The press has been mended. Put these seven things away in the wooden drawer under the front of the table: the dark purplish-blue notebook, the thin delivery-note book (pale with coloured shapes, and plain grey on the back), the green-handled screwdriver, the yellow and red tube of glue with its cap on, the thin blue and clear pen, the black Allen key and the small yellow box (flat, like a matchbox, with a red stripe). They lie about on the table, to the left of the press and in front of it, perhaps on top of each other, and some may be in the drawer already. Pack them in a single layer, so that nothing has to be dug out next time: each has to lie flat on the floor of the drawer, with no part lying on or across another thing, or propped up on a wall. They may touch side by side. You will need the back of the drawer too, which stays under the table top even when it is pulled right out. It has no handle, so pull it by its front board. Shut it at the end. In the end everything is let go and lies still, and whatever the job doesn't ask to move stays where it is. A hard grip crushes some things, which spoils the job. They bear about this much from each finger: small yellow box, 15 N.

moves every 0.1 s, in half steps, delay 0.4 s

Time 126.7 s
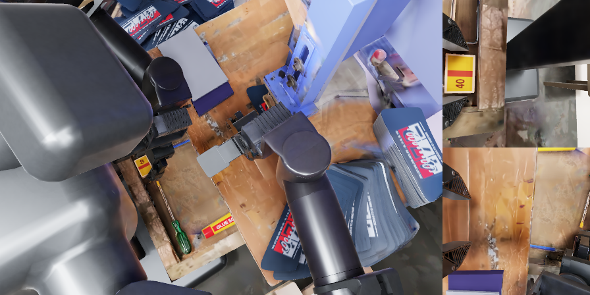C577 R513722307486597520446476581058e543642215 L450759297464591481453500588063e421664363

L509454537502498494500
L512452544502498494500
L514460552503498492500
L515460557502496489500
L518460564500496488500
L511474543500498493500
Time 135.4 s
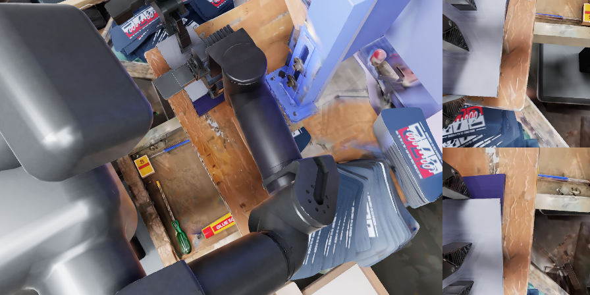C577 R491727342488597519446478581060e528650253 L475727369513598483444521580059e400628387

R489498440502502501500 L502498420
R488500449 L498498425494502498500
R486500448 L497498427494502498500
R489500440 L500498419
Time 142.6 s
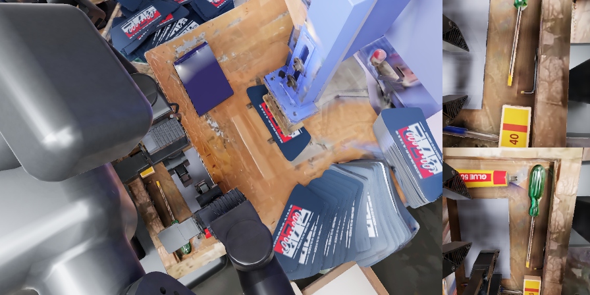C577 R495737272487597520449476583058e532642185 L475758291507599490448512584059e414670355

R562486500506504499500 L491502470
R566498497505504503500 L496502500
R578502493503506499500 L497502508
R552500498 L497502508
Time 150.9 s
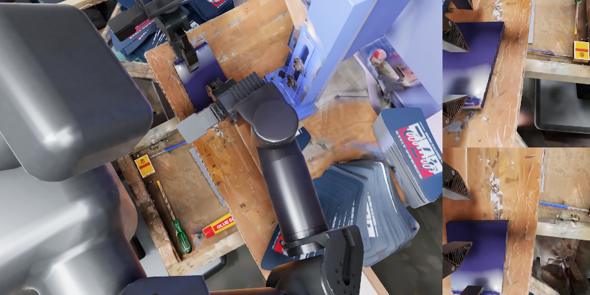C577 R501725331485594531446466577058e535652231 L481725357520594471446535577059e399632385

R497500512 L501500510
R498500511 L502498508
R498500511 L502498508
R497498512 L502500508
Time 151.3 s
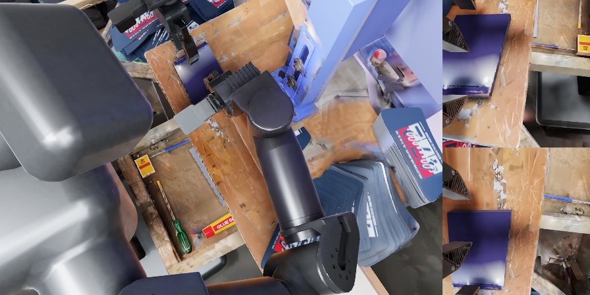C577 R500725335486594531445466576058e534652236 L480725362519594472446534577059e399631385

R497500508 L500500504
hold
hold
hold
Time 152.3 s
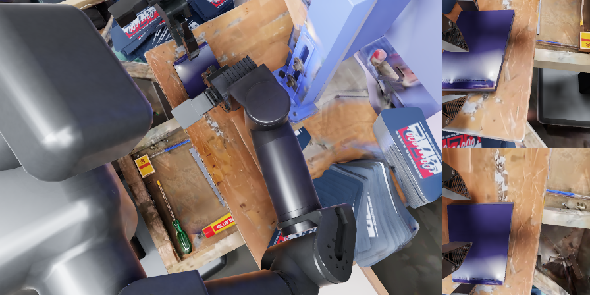C577 R499725338486594532445466576058e533653239 L481725365520594473446534577059e400632385

R495522497 L497524493
R491512503 L502514489
R486504510 L508506481
R485498516 L510500478
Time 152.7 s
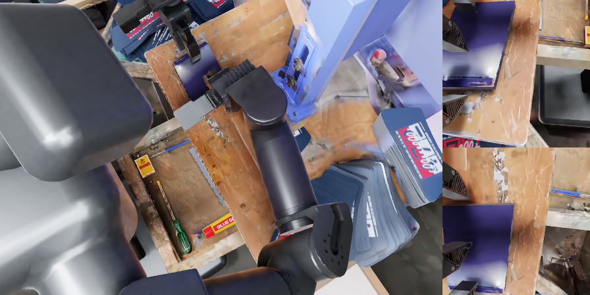C577 R499731339486594532445466576058e531653240 L482731364520594472447534577059e402634385

R487498516 L511498476
R491498511 L506498483
R492496509 L505498484
R491480506 L505482482
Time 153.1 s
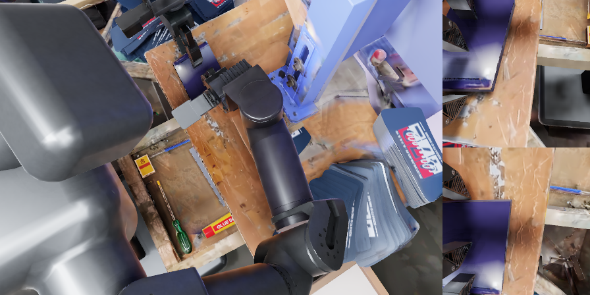C577 R498732341486594531444466576058e530654242 L483732363520594473446534577059e403636384

R491464506 L505466482497500501500
R487464480504498500500 L498468456
R483474453 L493480429497498498500
R479486455 L486490429494500498500
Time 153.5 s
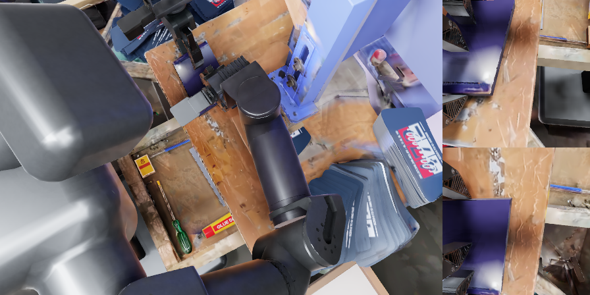C577 R497732341487595530444468577060e530654242 L483732362519595474445532577059e402636384

R474492455502496504500 L480496428493500500500
R475492446502496504500 L481496419
R474494448 L480498420
R474494448502496504500 L480498420496500500500
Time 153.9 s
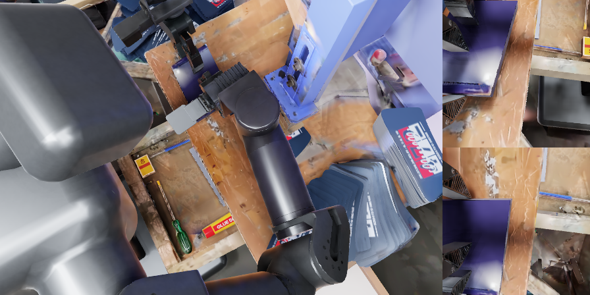C577 R496728333487594530444468576060e532654235 L482728355519595475444532577060e400634384

R473494442503496502500 L481498416
R474496448 L481496419494500501500
R473494447502496504500 L481496419493500500500
R475494439 L483496413494498498500
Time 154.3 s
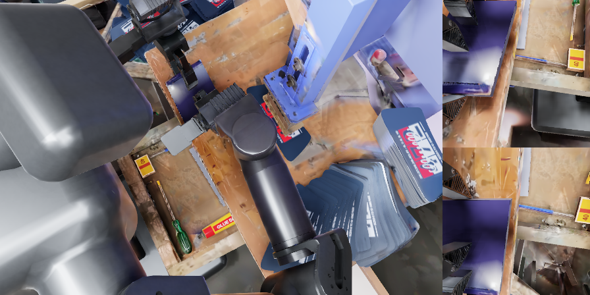C577 R494728324487594530443468575060e533655227 L480728345520595475443532576060e397634383

R474496445 L481496419
R474496445502496504500 L481496419493500500500
R474494440 L482496414e490536475
R475496446 L482496417e490536475
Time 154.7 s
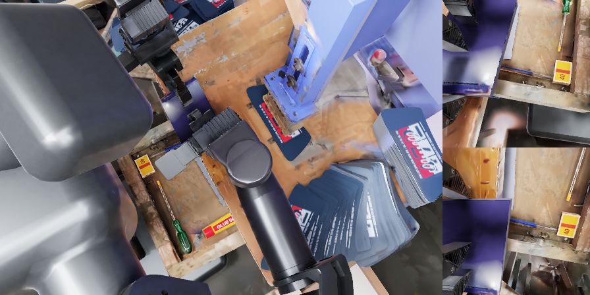C577 R491728310486594530441468574060e533654214 L476728331521595476441532575060e394637381

R474496445501496503500 L482494417493498500500
R474494440 L483494413
R474494445 L482494417
R474498445500496504500 L484496418494500498500
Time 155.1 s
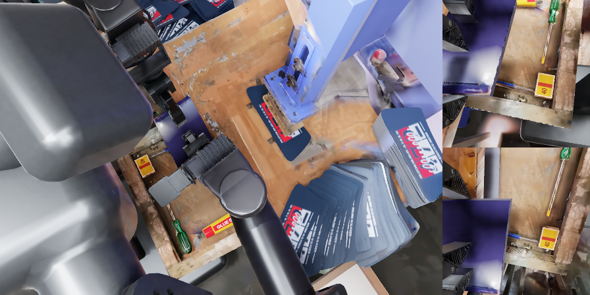C577 R488728298486594530440467573060e533652203 L472728319521595476441532574060e392641378

R476502442 L484500414496498500500
R476502449 L485498421493498500500
R486526462 L495520437493500500500
R495548475 L507546449494500498500
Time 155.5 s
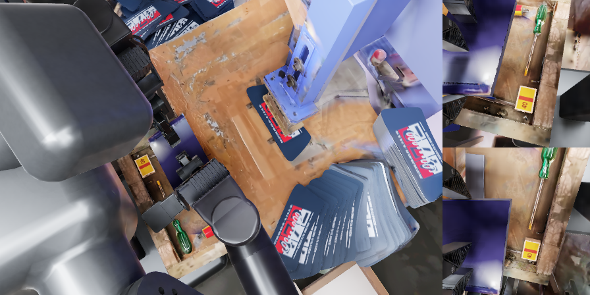C577 R485728286485594530439468572060e531649193 L470729307522595477440531573060e391648373

R494534484 L504530460493500500500
R492530490 L506526466493502500500
R497534493 L510534470
R497536491 L509534468
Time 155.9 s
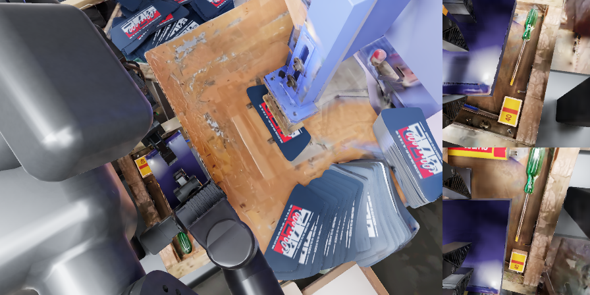C577 R485734277485594529438468572060e530646187 L469735297522595477439531573060e391655367

R494518498 L506516476
R493514500 L505512477
R494516501 L507514478
R493516500 L505514477
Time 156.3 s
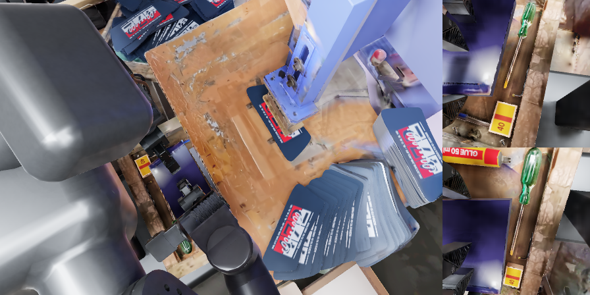C577 R486742274485594529438468572060e529647185 L470742294521595476439532572060e393659363

R492512502e489508495 L506510480
R491508503e491508496 L505508482
R492506505 L505506482
R492506505 L505504482
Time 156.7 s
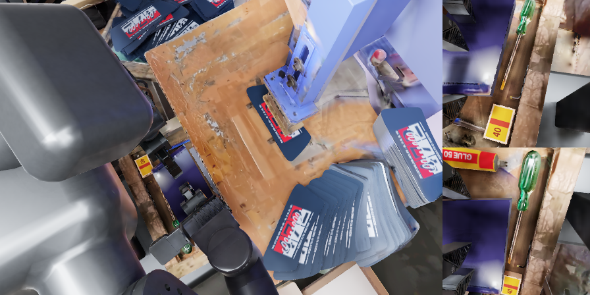C577 R487746273485595529438468572060e528647185 L470746293521595476439532572060e394661361

R492506505 L505504482
R492506505 L505504482
R491502506 L504502483
R488498507 L503498485
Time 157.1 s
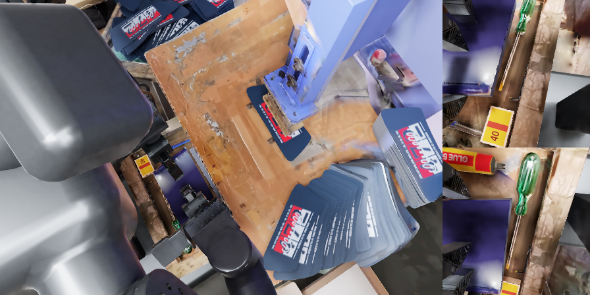C577 R487748272485595529438468572060e527648185 L471748292521595476439532572060e395662360

R488494507 L503494485
R490494508 L503494485
R490494508 L503494485
R490494508 L503494485
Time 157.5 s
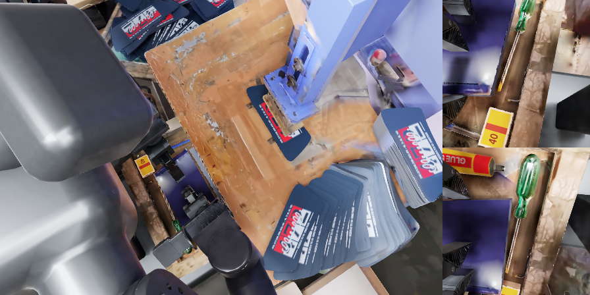C577 R487750272485595529438468572060e527649185 L471750292521595476439532572060e396663359

R490494508 L501494487
R490494508 L501494487
R490494508 L501494487
R490494508 L501494487
R490494508 L501494487
R490494508 L501494487
R490494508 L501494487
R490494508 L501494487
R497510512 L510510492
R505526518503498502500 L518526495
R497528515 L510530492
R486522510 L499524487
R483512508 L495516485
R485506509 L497508486
R489504510 L500506488
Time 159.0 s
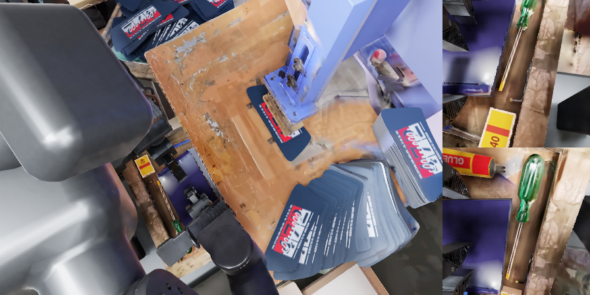C577 R489755272485595529438468571060e527650187 L473755292521595475439533572060e397664359

R489504510 L500506488
R497502501 L492504497
R505500492 L485502509
R505498492 L486502507
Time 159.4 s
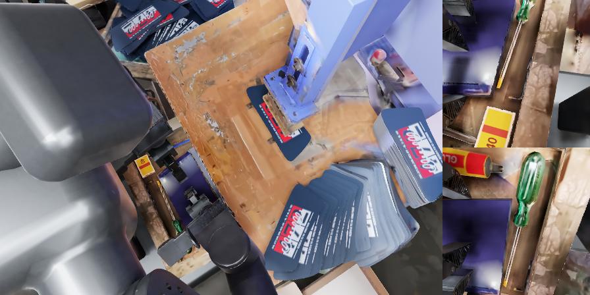C577 R488758272485595529438468571060e526651187 L472758292521595475439533572060e397665358

R504500493 L488502507
R501484498 L495486504
R500468500 L495472504
R503450502 L497454505
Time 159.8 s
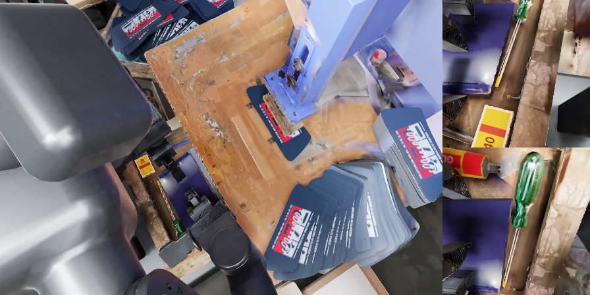C577 R489758271483594530438466571059e526651187 L471758292522594473440534572059e397664359

R503438502 L494442506
R504460500 L497462505
R504486500 L497490505
L494502506
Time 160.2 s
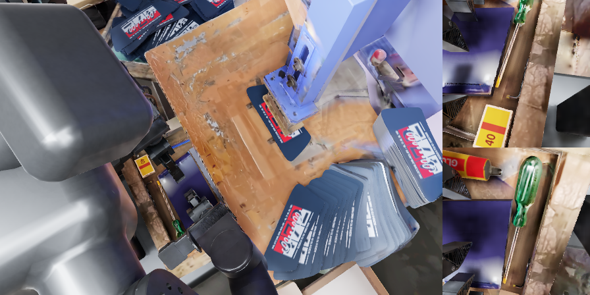C577 R488753271483594530438466571058e527649185 L471753292522594473440534572059e396663360

L494502506
L496502507
L497502505
L498502503
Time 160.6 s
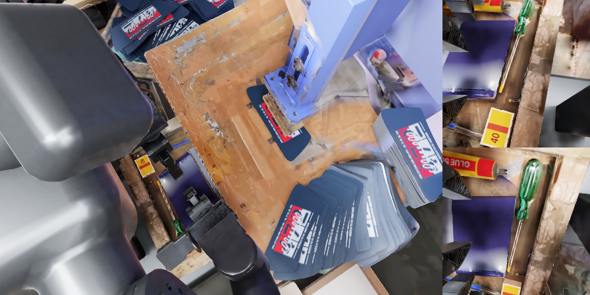C577 R489748271483594530438466571058e528646183 L471748292522594473440535572059e395661361

hold
hold
R472500489504506500500 L486490522
R444500476509512501500 L474480540502504501500
R420502462507512504500 L471476548502506501500
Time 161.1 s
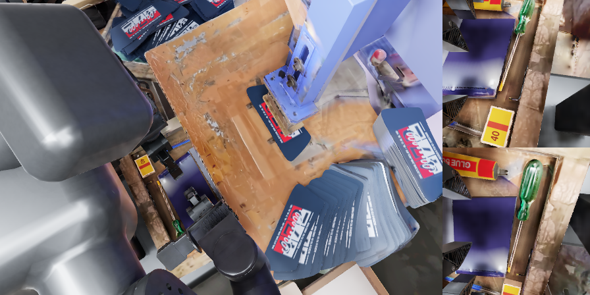C577 R489748271483594530438466571058e527646183 L471748292522594473440534572059e394660362

R420504462506512506500 L473474549501508498500
R419502464507512504500 L475474553501508498500
R421502461507512504500 L474476552500506500500
R418502461507512507500 L475474553501506498500
R421504461506512506500 L472474554503508499500
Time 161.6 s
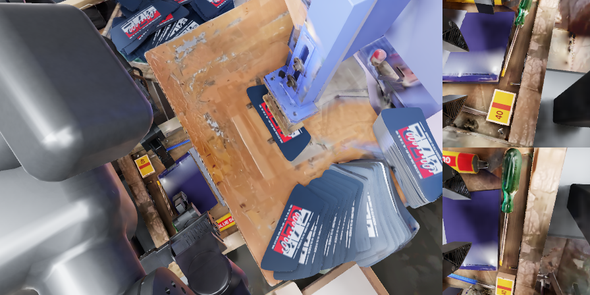C577 R479748268487592538444462573058e521646177 L465743300520594473442534574059e391652368

R421504461506512506500 L472474551503508499500
R420502462507512507500 L474474552501506498500
R417502463507512507500 L471474553502506501500
R421504463506512506500e443510477 L471476553502508501500
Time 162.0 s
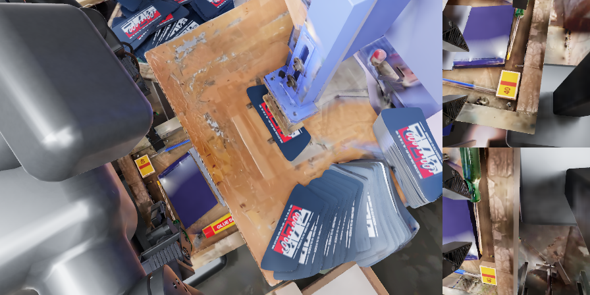C577 R466748262491589545451456575058e514647171 L459738310519594472446534577059e387641376

R441502474504508505500e458506484 L488484530
R466502483501504503500 L497494515
R484530495
R489560498
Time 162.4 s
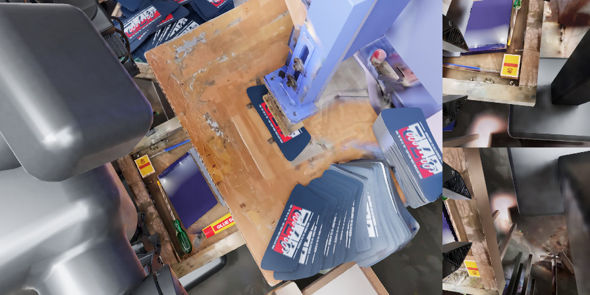C577 R453748256493585552459450576058e506649168 L453733320518594470449534579059e385630380

R496552500
R510524507
R517504514
R527500520
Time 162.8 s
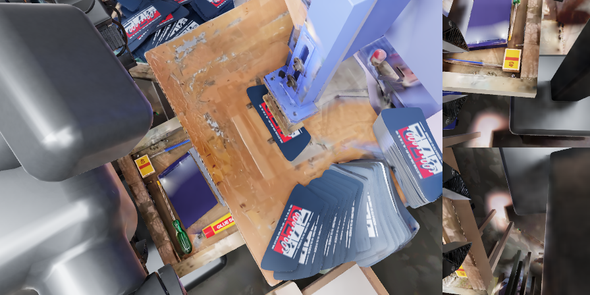C577 R448752253492585552461449577058e502651167 L453732322517594471450534580059e385626382

R529498518
R540498523
R553498532
R573498542
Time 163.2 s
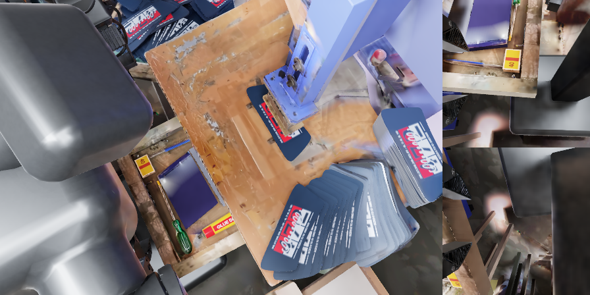C577 R450757255492585552461449577058e501653169 L453732322517594471450534580059e385626382

R581498548
R556498534
R556498534
R558498535
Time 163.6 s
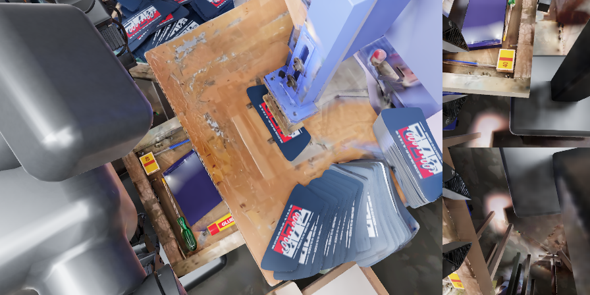C577 R458757259491585551461450577058e505652170 L453732321518594471450534580059e385626382

R550496530e508498503
R563496536505504496500e509498504
R564498537
R548500526
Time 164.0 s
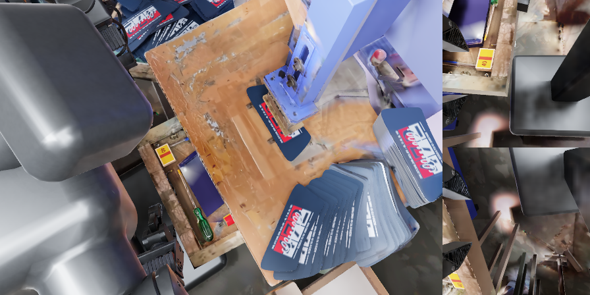C577 R467757265490586551461450577058e509652172 L453732321518594471450534580059e385626382

R559498534
R564498537
R551498531
R543496525
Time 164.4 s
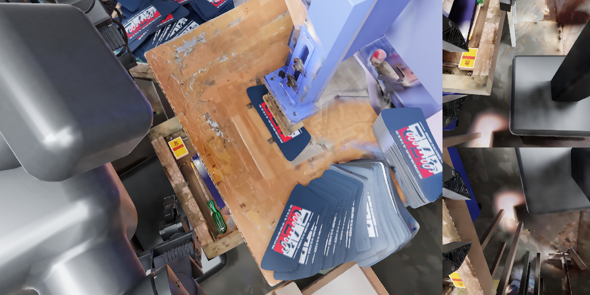C577 R475757270491585552462449577058e512651174 L453732321518594471450534580059e385626382

R529498518
R522500517
R526498519
R524498515
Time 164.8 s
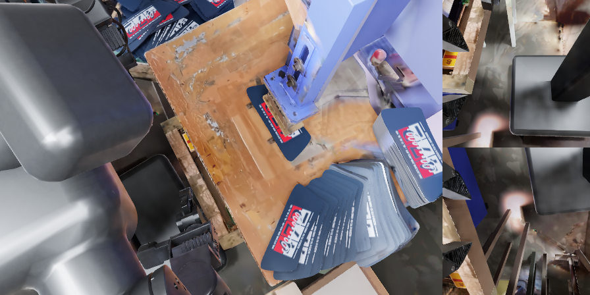C577 R485757275492585552462449577058e515651176 L453732321518594471450534580059e385626382

R517498514
R514498511
R515498510
R502492501
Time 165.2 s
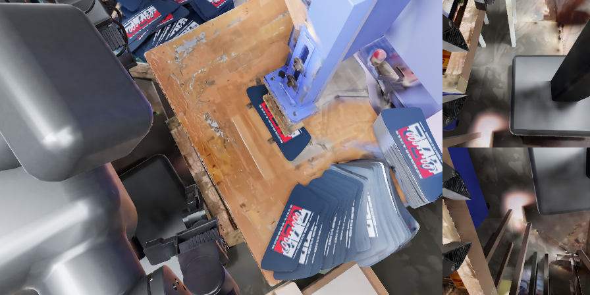C577 R487757276492585552462449577058e516651177 L453732321518594471450534580059e385626382

R492488497
R485490493
R485496493
R483498489
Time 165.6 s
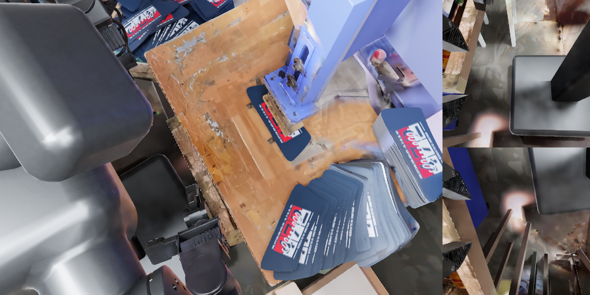C577 R487757276491585552462449577058e517651177 L453732321518594471450534580059e385626382

R485496490
R483498489
R484498492
R485498490
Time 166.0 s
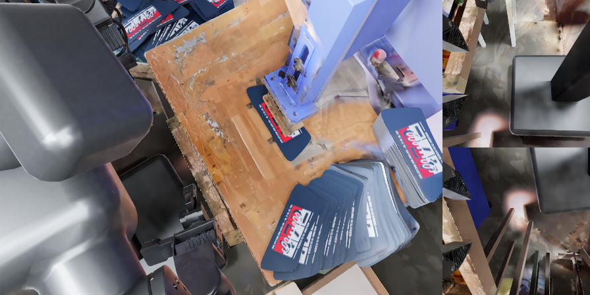C577 R486755276493584553462449577058e516651176 L453732321518594471450534580059e385626382

R485498490
R485498490
R489498495
R493500496
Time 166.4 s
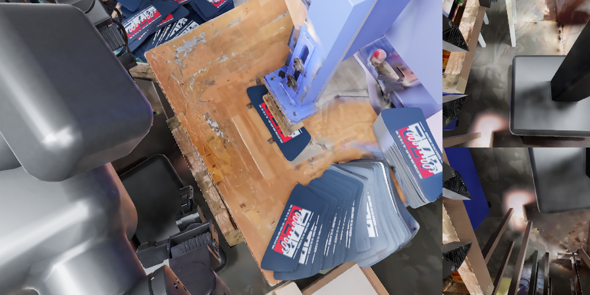C577 R484754275493584553462449577058e515650175 L453732321518594471450534580059e385626382

R495502497
R495502497
R497500498
R497500498
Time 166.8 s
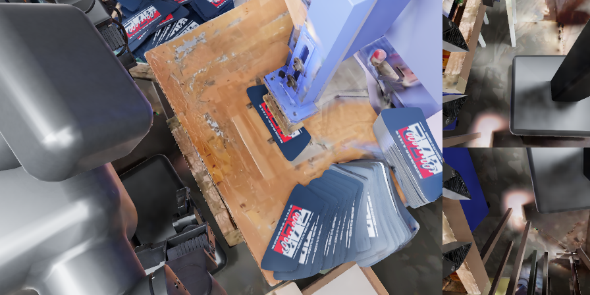C577 R482753274493585553462449577058e515650174 L453732321518594471450534580059e385626382

hold
hold
hold
hold
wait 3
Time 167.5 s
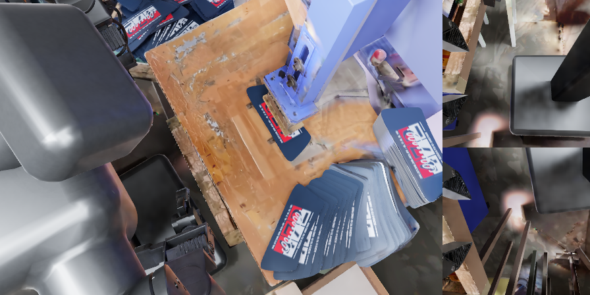C577 R482754273493585553462449577058e515650174 L453732321518594471450534580059e385626382

hold
hold
hold
hold
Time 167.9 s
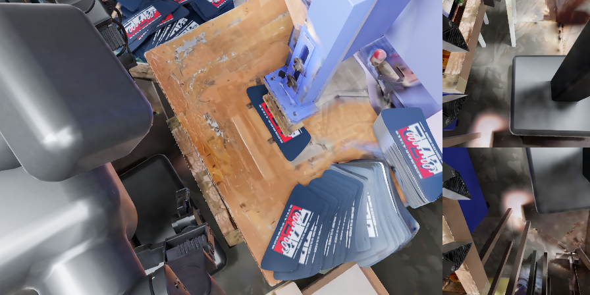C577 R482754273493585553462449577058e515650174 L453732321518594471450534580059e385626382

hold
hold
hold
hold
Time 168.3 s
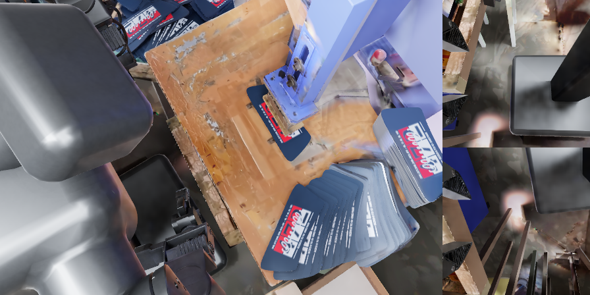C577 R482754273493585553462449577058e515650174 L453732321518594471450534580059e385626382

done
